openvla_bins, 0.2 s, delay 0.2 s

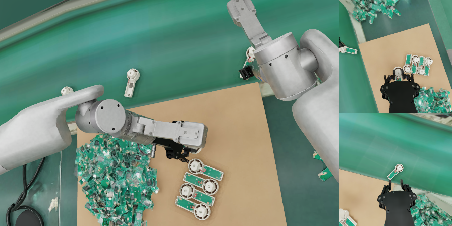R 206 -116 640, 14 -20 97, 86 -47 -22, 33. L 53 76 648, 71 26 66, -16 96 -22, 22. Camera 707, -36 -26 -90

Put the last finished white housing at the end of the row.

131 119 135 133 132 144 124 139 134 127 132 130 136 0
